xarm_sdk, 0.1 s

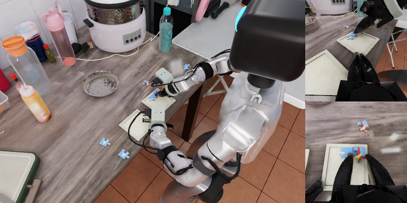R 330 -115 23, 64 -17 -75, -25 -97 0, 28. L 286 -10 12, 41 -84 -36, -90 -44 0, 0. Camera 57 466 741, 30 -56 -78, -88 -47 0
right.set_servo_cartesian([329.9, -114.8, 23.3, 179.7, -41.1, -14.3])
right.set_gripper_position(304)
left.set_servo_cartesian([285.8, -10.1, 12.0, -179.6, -68.8, -64.4])
left.set_gripper_position(0)

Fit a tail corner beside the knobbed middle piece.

right.set_servo_cartesian([329.0, -114.0, 21.1, 179.7, -40.9, -13.8])
right.set_gripper_position(233)
left.set_servo_cartesian([283.9, -9.2, 9.0, -181.6, -67.3, -62.9])
left.set_gripper_position(1)
